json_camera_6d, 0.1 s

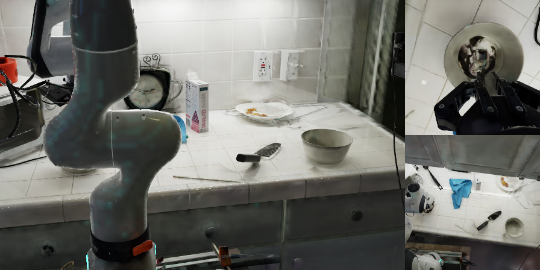R -324 25 1343, -1 93 36, -61 -29 74, 27. Camera 572, -1 -93 -36
{"arm": {"position": [-0.324, 0.025, 1.343], "rotation": [-0.794, 0.213, -0.569, -0.608, -0.288, 0.740], "gripper": 0.027}}

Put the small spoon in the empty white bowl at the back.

{"arm": {"position": [-0.319, 0.037, 1.346], "rotation": [-0.793, 0.225, -0.566, -0.609, -0.281, 0.741], "gripper": 0.027}}
